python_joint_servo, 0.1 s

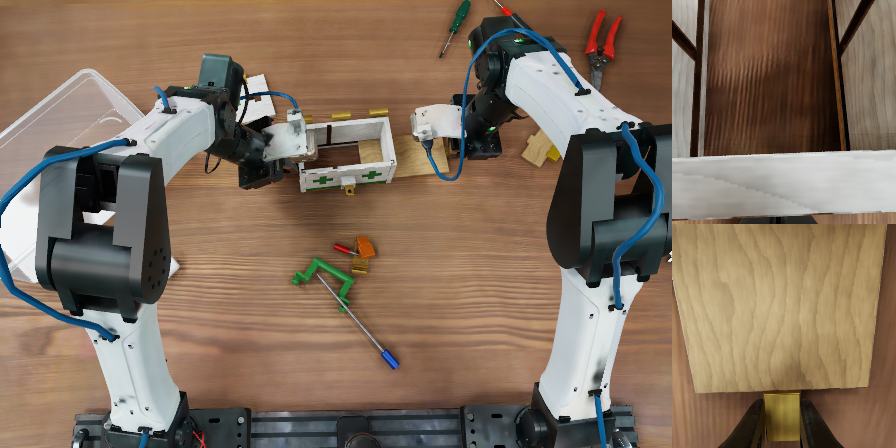R joints 7 133 101 -57 -9 -88, 440 -180 14, 1 16 -99, 100 6 2, 17. L joints -10 126 83 -39 33 76, 405 97 19, 4 -56 -83, -100 -7 0, 0. Camera 62 27 786, 31 0 -95, -2 -100 0
right.servo_j([0.116, 2.325, 1.770, -0.999, -0.150, -1.535])
right.gripper.move(0.017)
left.servo_j([-0.166, 2.194, 1.441, -0.685, 0.581, 1.323])
left.gripper.move(0.000)

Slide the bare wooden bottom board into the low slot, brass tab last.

right.servo_j([0.112, 2.326, 1.777, -1.005, -0.151, -1.538])
right.gripper.move(0.014)
left.servo_j([-0.168, 2.196, 1.444, -0.688, 0.591, 1.329])
